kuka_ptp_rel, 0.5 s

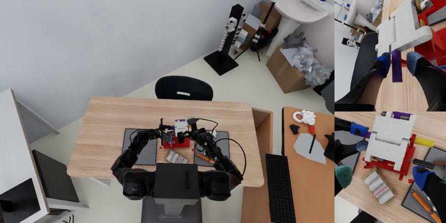R joints 24 33 -30 111 45 -20 -70, 307 -65 209, 46 38 -80, 34 -91 -23, 87. L joints -30 -29 43 67 30 -22 -34, 350 15 157, 41 -83 -38, -70 -2 -71, 24. Camera -111 17 1246, 47 2 -88, 2 -100 -2

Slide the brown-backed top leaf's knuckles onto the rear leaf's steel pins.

R: PTP_REL {A1 -2.03, A2 6.50, A3 4.96, A4 -6.59, A5 5.79, A6 9.64, A7 2.86}
R: GRIP(87.6)
L: PTP_REL {A1 2.34, A2 -5.69, A3 -1.77, A4 3.66, A5 -2.73, A6 -0.94, A7 -3.28}
L: GRIP(23.8)
